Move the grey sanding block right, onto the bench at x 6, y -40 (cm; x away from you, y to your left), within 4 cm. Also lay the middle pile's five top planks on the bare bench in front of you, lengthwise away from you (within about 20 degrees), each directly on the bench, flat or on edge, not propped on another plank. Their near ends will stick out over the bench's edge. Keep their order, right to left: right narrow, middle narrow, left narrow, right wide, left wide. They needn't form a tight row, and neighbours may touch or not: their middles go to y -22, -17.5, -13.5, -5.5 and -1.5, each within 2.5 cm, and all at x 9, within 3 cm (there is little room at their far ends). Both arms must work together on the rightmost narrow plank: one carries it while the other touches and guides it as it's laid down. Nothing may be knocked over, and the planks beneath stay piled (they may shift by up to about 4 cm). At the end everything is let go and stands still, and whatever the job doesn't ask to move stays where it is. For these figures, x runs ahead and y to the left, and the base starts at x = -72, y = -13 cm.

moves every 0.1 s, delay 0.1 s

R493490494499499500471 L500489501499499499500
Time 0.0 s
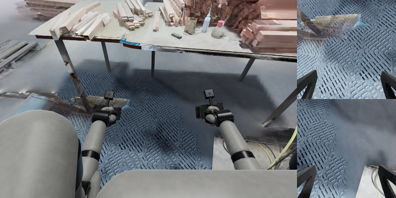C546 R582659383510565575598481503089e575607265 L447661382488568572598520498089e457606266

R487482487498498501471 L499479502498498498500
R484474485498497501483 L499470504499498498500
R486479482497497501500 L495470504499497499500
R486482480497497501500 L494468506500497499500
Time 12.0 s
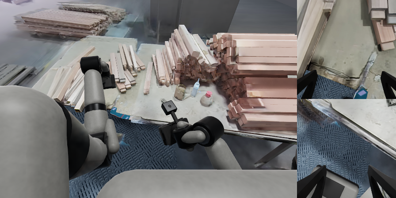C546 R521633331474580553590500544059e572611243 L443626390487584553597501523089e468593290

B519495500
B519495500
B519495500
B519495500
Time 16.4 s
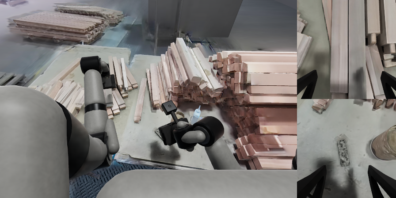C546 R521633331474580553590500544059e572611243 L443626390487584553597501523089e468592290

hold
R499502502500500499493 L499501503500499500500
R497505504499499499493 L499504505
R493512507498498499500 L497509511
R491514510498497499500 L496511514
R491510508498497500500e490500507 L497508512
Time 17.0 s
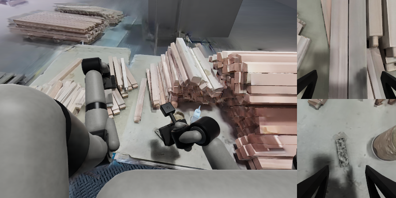C546 R520639332475583550589499546052e572611245 L442631393486584552597501524089e468591292

R492506508499498500500e488501505 L498505510
R491506506498498501500 L498504510500499500500
R491508503498498500500 L498504509
R493505505499498501500 L500502508
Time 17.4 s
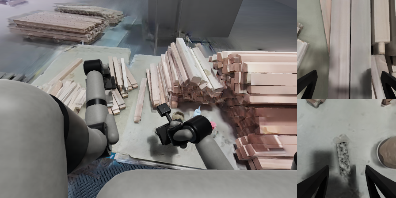C546 R518643335476584548588498548052e569611247 L441634396486585552597501525089e468587295

R492502505499498501500 L500500508
R495502504e492500502 L499501505
R494502504e491500501 L499501505
R494503503499499501500 L498502506
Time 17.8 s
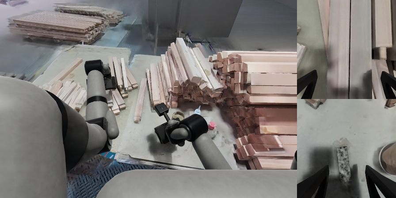C546 R517643337476584548587497549052e569611249 L441635398486584552597501525089e468585296

R494505500 L499501505
R494501500 L500498503e505495503
R494498500 L500497502e506497502
R495498500 L502497503
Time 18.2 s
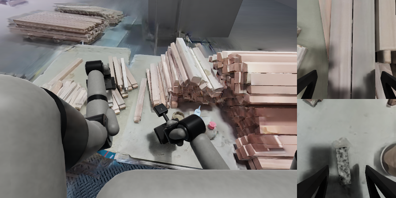C546 R517645337476585547587497549052e568611249 L440637399485584551597502525089e468584298

R495498500 L503497503
R496498500 L501497502
R497498500
R499499500
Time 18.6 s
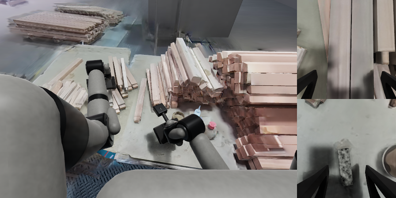C546 R516645337475585547587498550052e567611249 L440636399485584552597501525089e469583298

hold
hold
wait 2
R499503500 L501504500
R498507501499499500500 L502508499501500499500
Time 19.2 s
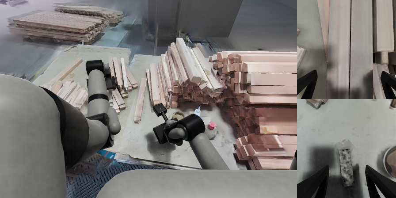C546 R516645337475585547587498550052e567611250 L440636400485584552597501525089e469583298

R498511500 L502516498
R499511501 L501522497
R501511500 L502525494
R502511499 L501519495
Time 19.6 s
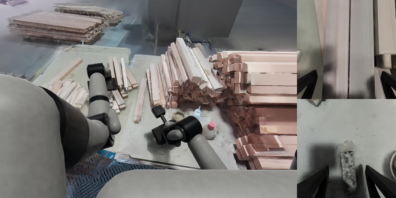C546 R514649338473585546586499551052e568611250 L441640401486583554597500525089e469583298

R502506499500501500462 L501511497499500500460
R503503499500501499462e497500496 L500507496499500500460
R503501499500501499476 L500502498499500500460
R503500499 L500503497499500500460
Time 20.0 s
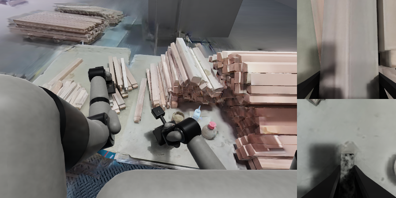C546 R514651338473584546586500551019e567611249 L441644400486583553597500525071e469583298

R503501499 L500502498499500500460
R503501499 L500502498499500500460
R503495499500500499506 L500496498500500500490
R503490499 L499491498501500501490
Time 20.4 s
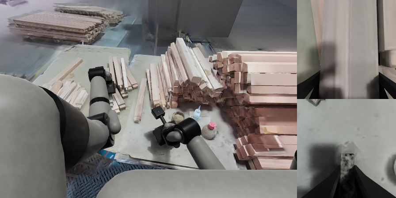C546 R514651338473584546586500551019e567612249 L441644400486583553597500525071e470584298

R502481500 L498481497503500501490
R502474501 L499476498505500501490
R507477498 L501478489505501501490
R512480497 L505484479503503501490
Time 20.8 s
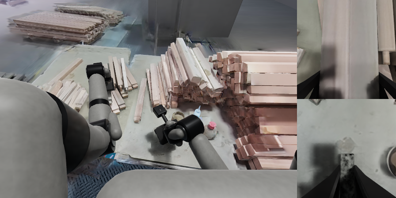C546 R516646337474585545586500550019e568611249 L440636399485581557597500525071e470588294

R517489492500498500500 L508497469501504500490
R520497489499497500500 L505506463500503500490
R520500488499497500500 L506508462500503501490
R519500488 L509506463500504500490
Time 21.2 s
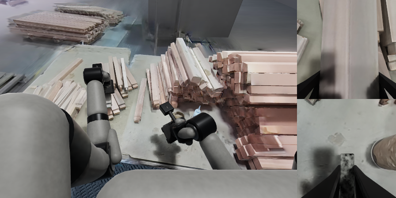C546 R523641335474585546586499552019e574610247 L443633388487579559598500521071e470598284

R518500487500497501500 L510503465501504500490
R518499488500497501500 L509502464501504501490
R519499487499497500500 L510504464501504500490
R520499489 L511505463500504500490
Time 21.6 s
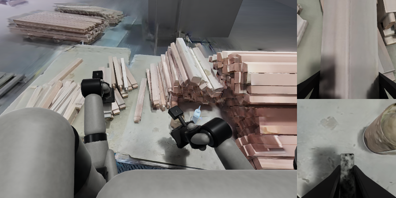C546 R531643329470585544584501554019e586606243 L448633374491578562599500515071e468607269

R523499490501498498500 L510505463500504500490
R524497493502498498500 L512505464500504500490
R524498491500497499500 L512505464500503500490
R525498492501497498500 L513506463500503500490
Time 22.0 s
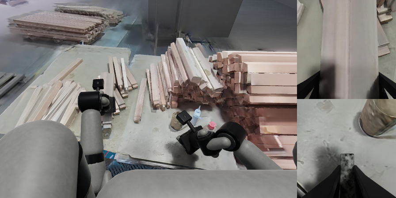C546 R538643325469585543583502556019e601596244 L451634362493578562599500512071e468611258

R524497491501498498500 L513506464500503500490
R524497490500498498500 L513506464500503500490
R521496489500498500500e533442515 L514504464500503500490e496503462
R521498488499497499500e530439519 L514502466501503500490e470500462
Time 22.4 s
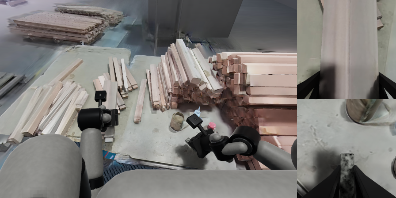C546 R546644322468584544582501558019e614581246 L456638349495578562600499508071e468614244

R528499492501498497500 L512506466501503501490
R528499495501498498500 L508510463
R524500488 L510507460499502501490
R522496487499498499500 L514501463e479457460
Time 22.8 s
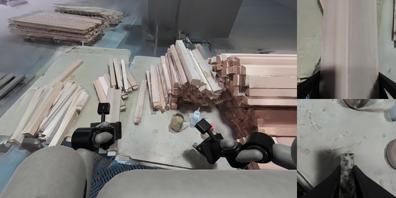C546 R554648318467584543580500560019e622565249 L460644337497577564600500505071e458611229

R518494490 L515500464500503500490
R515495492 L514501463499503500490
R509495496 L515500463
R503495499e497485501 L514499467500502500490
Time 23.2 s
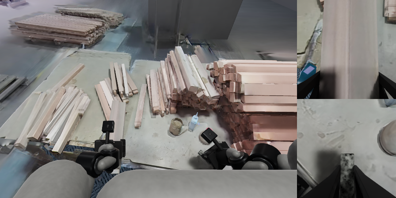C546 R562658314468585542579499562019e622564248 L465656323499577564600499502071e452606215

R499494501e498489503 L511498476
R498492505 L508498480500502500490
R500491510 L508497483
R498496503 L509498483
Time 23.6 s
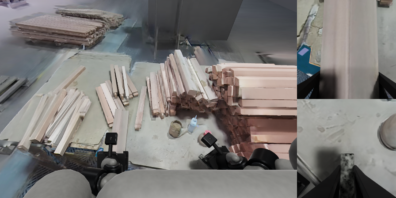C546 R562661314468585541579500561019e622565247 L468660316500577564600500500071e451603209

R499498500 L508498485
L506497488501501500490
L505497491
L506497492
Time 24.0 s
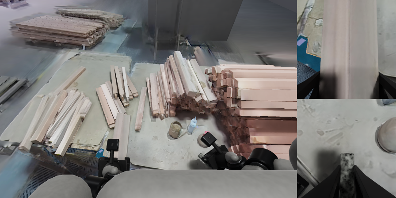C546 R562662315468585542579500561019e621566247 L469663312500577564600500499071e451601206

L506497492
L506497490
Re500495504 L506497490
Re500495505 L505497493
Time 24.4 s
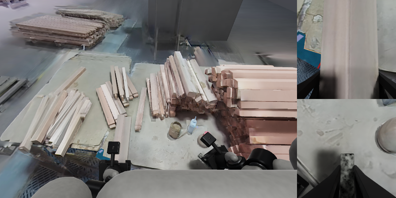C546 R561663313467585541579501562019e621567247 L471664309501577564600500499071e450600204

R502497504 L503496495
R502496506 L502495497
L503495497
L503495498
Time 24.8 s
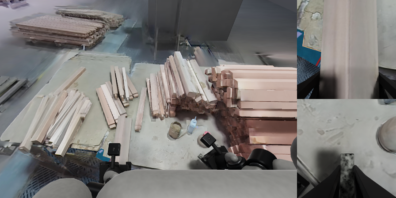C546 R562663314467585541579500562019e621566248 L471664309501577564600500499071e450599203

L502495498
L502496498
L501497498
L501497499
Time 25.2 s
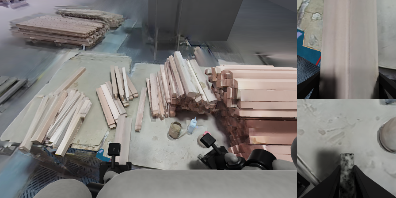C546 R562663314467585541579500562019e621566248 L471664308501577564600499499071e450599203

L501497499
L501498499
L501498499
L501498500
L500497500
L500497500
L500497500
L500497500
R500503501 L499503497498500500490
R500506501500499500500 L498507493496501501490
R499511499 L497512491493501501490
R497514497 L496516490491500501490e518507499
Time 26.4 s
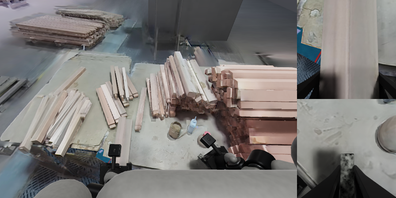C546 R563665315469585543579498562019e620568248 L471665306501579561600500498071e452600202

R497512498 L497515494493500500490e522507498
R496510497 L499509502
R497507497 L498506501
R497507497 L498504500
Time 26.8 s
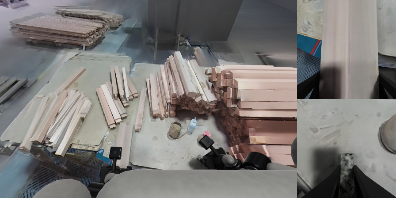C546 R562669315469585542579498562019e619572247 L471670304501583555600500498071e456601202

R497504497500499501519 L499500502501500500518e510501498
R497501497500499501519 L499500502501500500518e511501498
R498500497499499501512 L500500500500499499517
R499500497 L500504496
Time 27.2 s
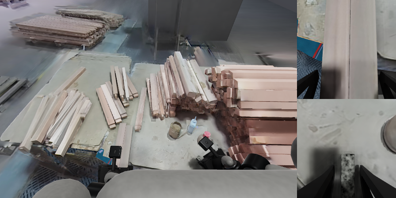C546 R562670315468584543578498562036e618573247 L471669306501582557600501498086e458602202

R499500497 L499503496
R499500497 L499502497
L500501498
R500494499 L500496502
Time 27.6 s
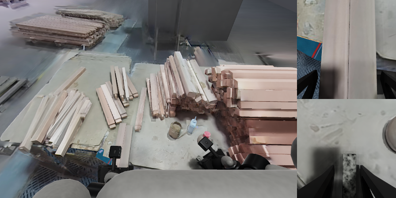C546 R561670315467585542578499563036e619572247 L471669306501582557600500498087e458602202

R500487500 L500492507
R499477500 L500484516
R499470500 L500475527
R493472498502498501464 L498468538503500501500
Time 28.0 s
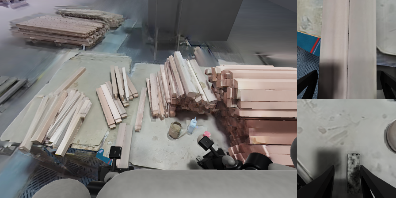C546 R560665314466584542578501563036e620569247 L471668305501584554600499499087e458603203

R487478494503495502464 L498469538503501501500
R481484490503494504479 L494475539
R479486489503493504500 L491479541502499501500
R477487488503493504500 L487483544503497501500e517515535
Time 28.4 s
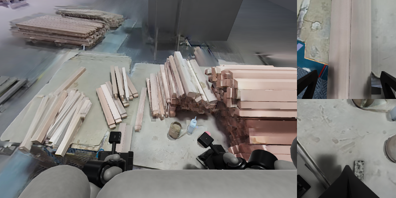C546 R554656312459581543573500568000e622563248 L470659319501584555600499499087e456607215

R475486487503493505500 L484489543502496501500e519514535
R475486487503493506500 L485490543502496500500
R477487487503493505500e500492504 L485488544502496500500
R477487487503493505500e499492505 L484487544502497501500
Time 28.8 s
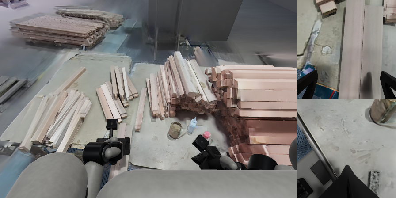C546 R545652308451576542567502574000e622562248 L465659330498584554600500504087e461612226

R479485494505493504500 L485487544502497501500e512505540
R480483499507493504500 L485487544502497500500e515503540
R474484490504493506500 L486486544502496500500
R473485488503493506500 L486486543502497500500
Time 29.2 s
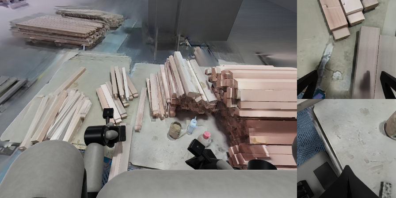C546 R536647304442570541558500582000e622561248 L458658345495584554600500509087e465613241

R474485488503493506500e498499504 L485486543502497501500
R473484489503493506500e497498505 L484486543502497501500e506493541
R478484496505493504500 L486485544502497500500e508491542
R478483498506493504500 L487484544502497500500
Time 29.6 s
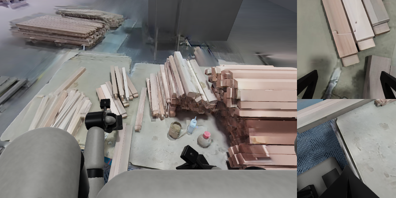C546 R527643298434565537551502586000e621562248 L453657357492584553599501514088e466612253

R475485490504493506500 L487484544502497500500
R477485491503494506500 L485484544503497501500
R482489492502495504500e497498508 L485483545503497501500
R489492496501498503500e497495510 L487482544503497501500
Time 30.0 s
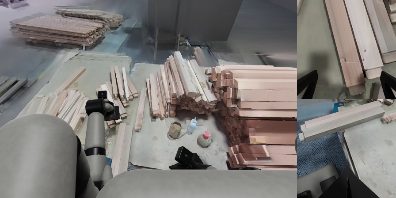C546 R518639293426558533542502591000e620563249 L447657371489585551598501519088e467607268

R499495507 L488481541503498501500e505478538
R502496510503501499500 L492481533503499501500e505482529
R500498503 L495484528503499500500
R500498502 L496486526
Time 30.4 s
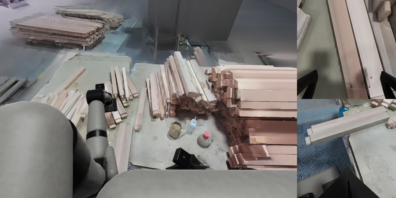C546 R517638294425557533541500591000e620562251 L443656380487585552598501522088e468602278

R501498502e499494508 L493485524502499500500
R501499502e498493510 L495483522
R501497505 L496483520503499501500
R499496504 L498485516
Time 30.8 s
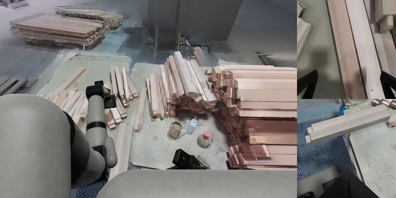C546 R518638295426558534541499591000e619561252 L441655385487585551597500524088e467598284

R499498498 L498487515
R499498497 L496486516
R499499498 L495485516
Re498494508 L495484517502499501500
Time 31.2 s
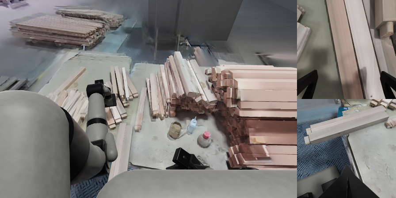C546 R518638295426558534541499591000e619561253 L440655388487585551597500524088e467596287

Re498494508 L496485514e504489511
R502499503 L499485511
R500498502 L502486510
R500500497 L501488509
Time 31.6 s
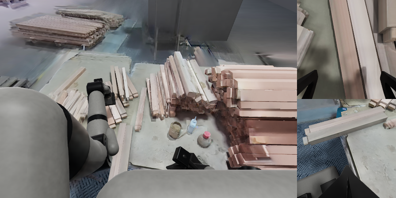C546 R518638296426558535541498591000e619560254 L439655389486585551597501526088e468594289

R500500497 L500489508
L500487509
L500489507
L500493504
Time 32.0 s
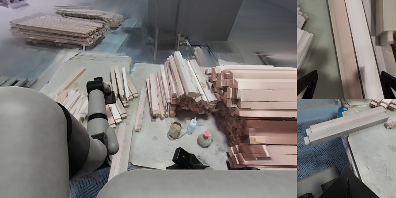C546 R518638295426558534541499591000e619560255 L439653391486584552597501525088e468593290

L501497502
L501497502
L501497502
hold
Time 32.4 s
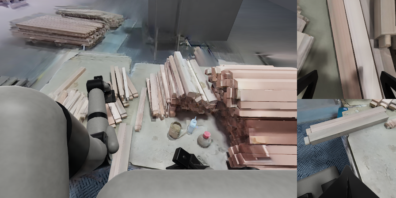C546 R518638295426558534541499591000e619560255 L439652391486584552597501525088e468593290

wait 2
B505498500
B510497500
B515497500
B518496500
B519496500
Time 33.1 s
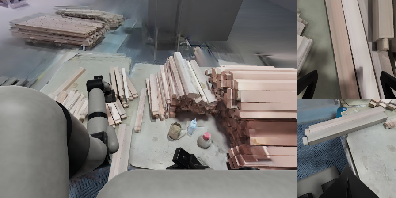C546 R518638295426558534541499591000e619560255 L439652392486584552597501525088e468593290

B519496500
B519496500
B519497500
B519497500
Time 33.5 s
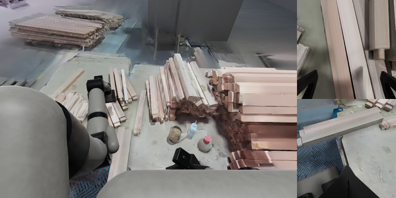C546 R518638295426558534541499591000e619560255 L439652392486584552597501525088e468593290

B519497500
B519496500
B519496500
B519496500
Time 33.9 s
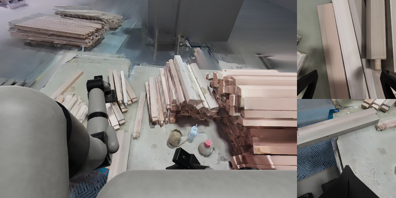C546 R518638295426558534541499591000e619560255 L439652392486584552597501525088e468593290

B519496500
B519496500
B519496500
B519496500
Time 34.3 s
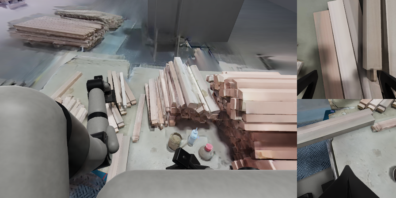C546 R518638295426558534541499591000e619560255 L439652392486584552597501525088e468593290

B519497500
B519497500
B519497500
B519496500
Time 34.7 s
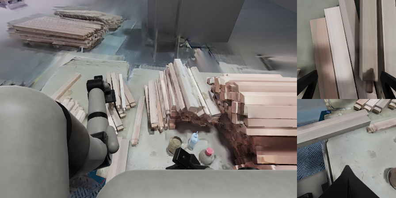C546 R518638295426558534541499591000e619560255 L439652392486584552597501525088e468593290

B519496500
B519496500
B519496500
B519496500
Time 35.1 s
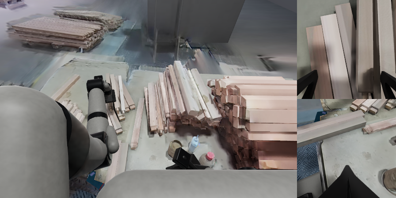C546 R518638295426558534541499591000e619560255 L439652392486584552597501525088e468593290

B519496500
B519496500
B519496500
B519497500
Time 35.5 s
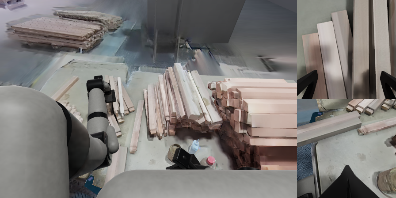C546 R518638295426558534541499591000e619560255 L439652392486584552597501525088e468593290

B518497500
B519497500
B519496500
B519496500
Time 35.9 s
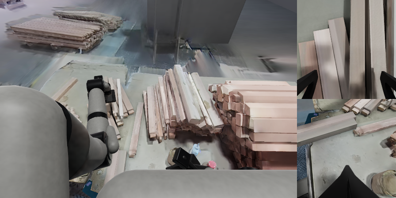C546 R518638295426558534541499591000e619560255 L439652392486584552597501525088e468593290

B519496500
B519496500
B519496500
B519496500
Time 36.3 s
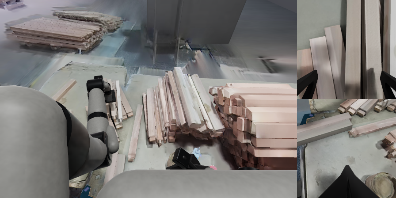C546 R518638295426558534541499591000e619560255 L439652392486584552597501525088e468593290

B519496500
B519496500
B519497500
B519497500
